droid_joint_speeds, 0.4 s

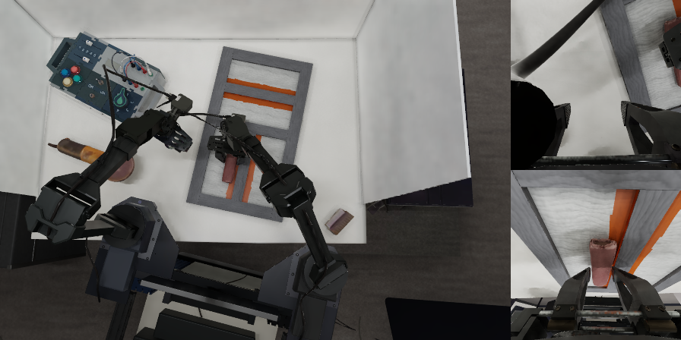R joints 44 44 -8 14 69 37, 275 54 37, -35 0 -94, 3 -100 -1, 38. L joints -14 -3 38 0 56 5, 280 228 154, -2 1 -100, -35 -94 0, 56. Camera 85 -73 1202, 15 3 -99, 22 -98 0

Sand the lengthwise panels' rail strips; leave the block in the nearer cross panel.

[-0.09, 0.15, -0.32, -0.04, 0.18, -0.04, 1.00, 0.00, 0.00, 0.00, 0.00, 0.00, 0.00, 0.16]
